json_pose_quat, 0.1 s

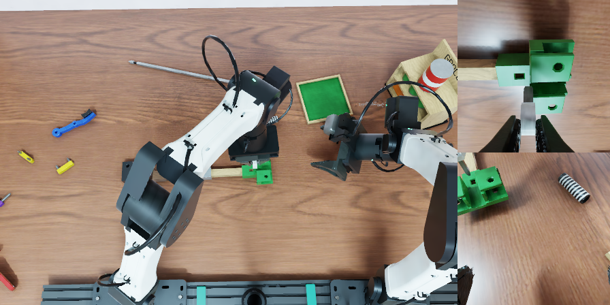R 328 -152 69, 24 78 -58, 95 -31 -1, 93. L 288 3 88, -19 -7 -98, 6 -100 5, 9. Camera 22 31 905, 33 3 -94, 0 -100 -4
{"right": {"position": [0.328, -0.152, 0.069], "rotation": [0.274, -0.720, -0.520, -0.368], "gripper": 0.093}, "left": {"position": [0.288, 0.003, 0.088], "rotation": [0.030, 0.994, 0.028, -0.096], "gripper": 0.009}}

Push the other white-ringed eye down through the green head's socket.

{"right": {"gripper": 0.094}, "left": {"position": [0.289, 0.008, 0.078], "rotation": [0.011, 0.994, 0.034, -0.100], "gripper": 0.000}}
